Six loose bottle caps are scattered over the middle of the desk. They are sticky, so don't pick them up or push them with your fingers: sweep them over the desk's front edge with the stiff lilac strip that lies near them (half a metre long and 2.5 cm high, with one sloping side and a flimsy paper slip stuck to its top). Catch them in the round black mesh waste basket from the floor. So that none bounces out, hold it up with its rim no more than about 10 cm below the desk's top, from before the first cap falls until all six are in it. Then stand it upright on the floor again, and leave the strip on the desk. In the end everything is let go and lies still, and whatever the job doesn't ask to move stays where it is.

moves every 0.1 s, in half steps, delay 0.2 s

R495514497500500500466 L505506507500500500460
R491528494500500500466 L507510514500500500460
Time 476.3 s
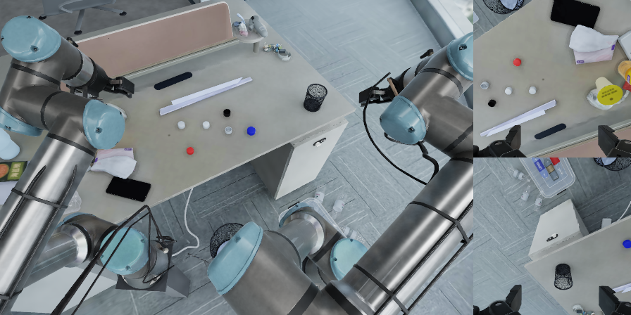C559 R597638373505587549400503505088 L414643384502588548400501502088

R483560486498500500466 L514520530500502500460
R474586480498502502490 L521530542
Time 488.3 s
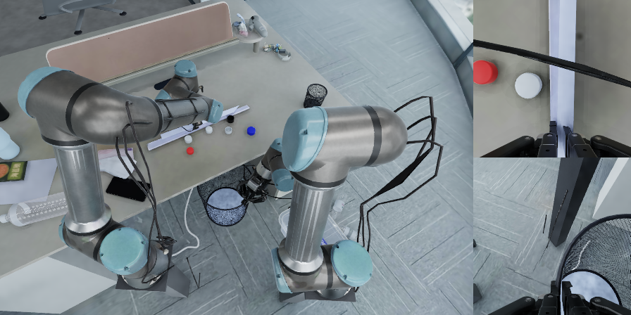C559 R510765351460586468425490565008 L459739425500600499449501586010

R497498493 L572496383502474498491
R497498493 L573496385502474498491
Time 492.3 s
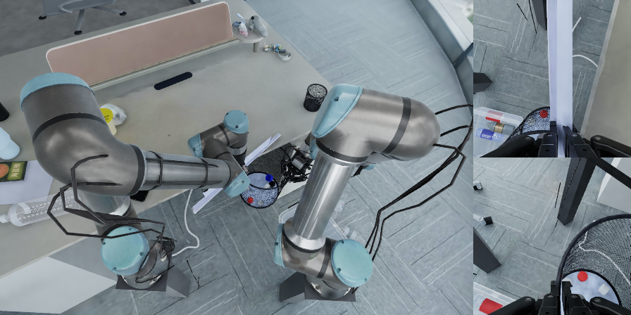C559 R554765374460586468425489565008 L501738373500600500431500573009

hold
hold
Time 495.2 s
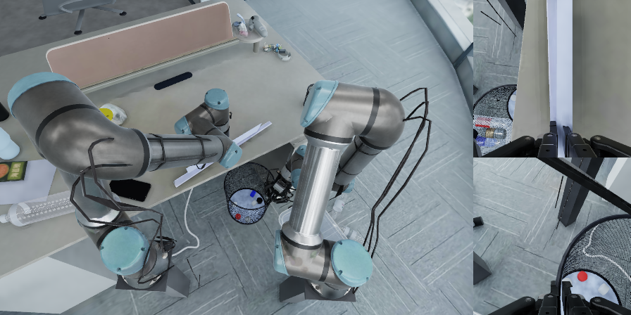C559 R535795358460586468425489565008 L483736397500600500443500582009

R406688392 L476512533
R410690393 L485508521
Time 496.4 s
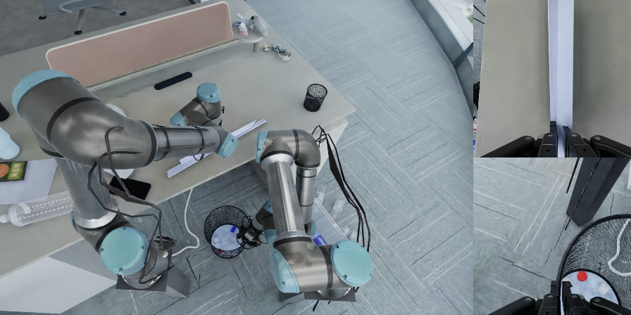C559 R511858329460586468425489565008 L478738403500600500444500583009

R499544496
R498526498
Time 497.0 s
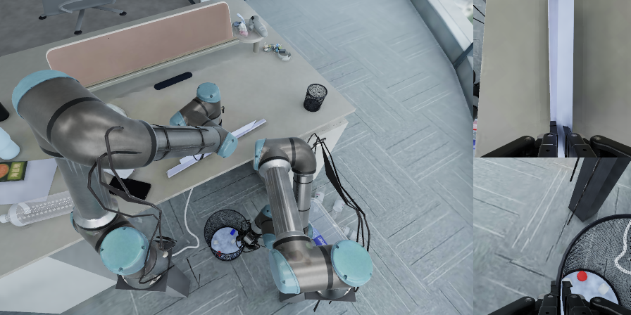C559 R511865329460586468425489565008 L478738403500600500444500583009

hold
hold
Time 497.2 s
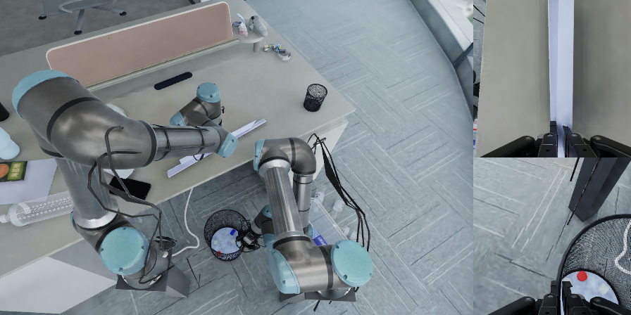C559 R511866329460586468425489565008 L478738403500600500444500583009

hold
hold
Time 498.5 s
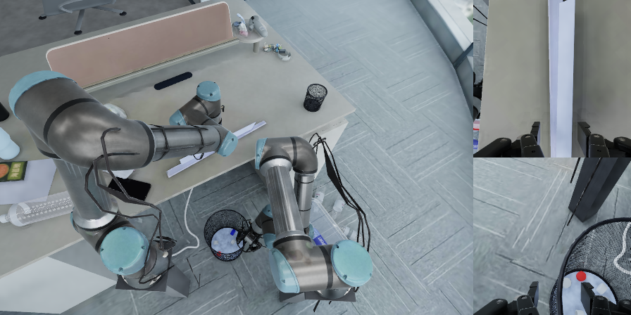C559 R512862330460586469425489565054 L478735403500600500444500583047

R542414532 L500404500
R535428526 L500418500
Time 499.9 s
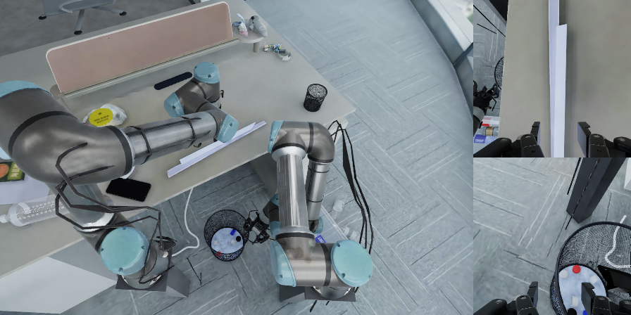C559 R519847335460586469425489565054 L478718403500600500444500583047

hold
hold
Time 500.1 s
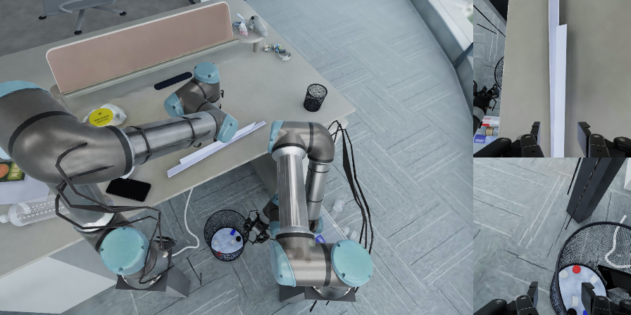C559 R519847335460586469425489565054 L478718403500600500444500583047

hold
hold
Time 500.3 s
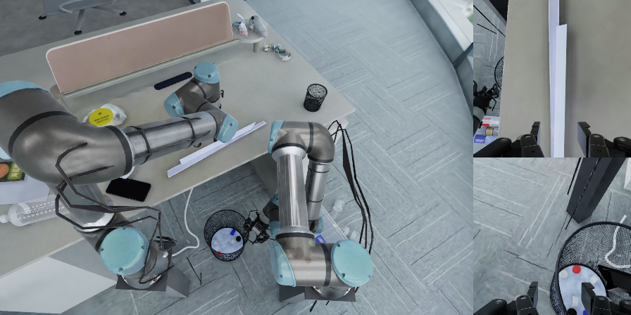C559 R519847335460586469425489565054 L478718403500600500444500583047

hold
hold
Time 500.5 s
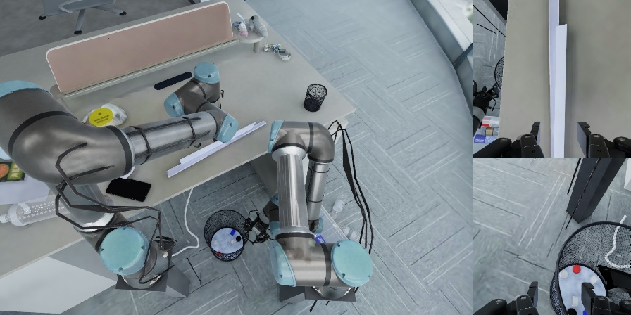C559 R519847335460586469425489565054 L478718403500600500444500583047

hold
hold
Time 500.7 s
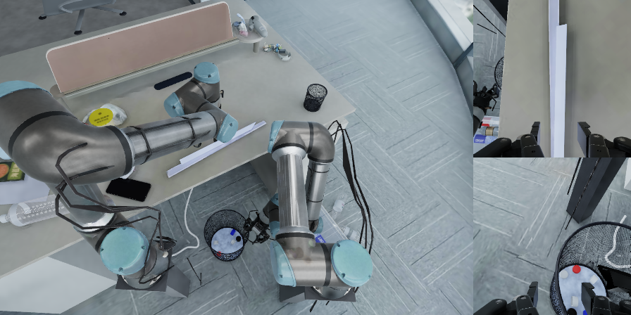C559 R519847335460586469425489565054 L478718403501600500444500583047

done
